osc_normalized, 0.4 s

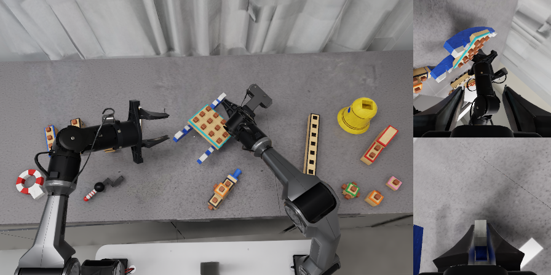R 455 -119 50, 52 -17 -84, -67 -69 -27, 14. L 337 106 227, 42 -76 -49, 72 -5 69, 51. Camera -6 -8 888, 42 1 -91, -2 -100 -2

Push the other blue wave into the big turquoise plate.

[0.074, 0.012, -0.010, -0.383, 0.014, 0.149, 1.00, 0.000, 0.000, 0.000, 0.004, -0.004, 0.001, -0.04]
